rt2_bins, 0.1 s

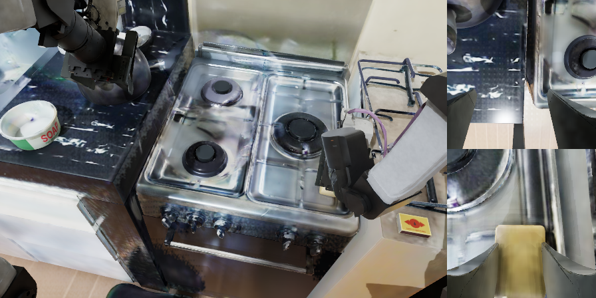R 350 -230 -52, 80 -20 -57, -22 -98 3, 43. L 413 252 149, 55 -9 -83, -17 -99 -1, 79. Camera -80 8 548, 64 3 -77, 3 -100 -1

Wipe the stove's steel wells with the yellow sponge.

0 130 137 128 130 127 128 165 128 128 128 128 128 128 23
